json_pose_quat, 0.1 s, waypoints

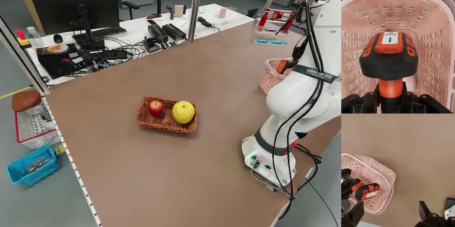R 231 -289 370, -12 31 -94, -3 -95 -31, 88. L 179 -46 183, -1 1 -100, -87 50 1, 34. Camera 2 1096 671, 48 -46 -75, -63 -77 8
{"right": {"position": [0.231, -0.289, 0.370], "rotation": [0.155, -0.986, 0.004, 0.059], "gripper": 0.088}, "left": {"position": [0.179, -0.046, 0.183], "rotation": [0.001, -0.502, 0.865, 0.006], "gripper": 0.034}}

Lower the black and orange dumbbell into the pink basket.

{"right": {"position": [0.230, -0.289, 0.370], "rotation": [0.147, -0.987, 0.005, 0.058]}, "left": {"position": [0.178, -0.048, 0.138], "rotation": [0.001, -0.507, 0.862, 0.002], "gripper": 0.000}}
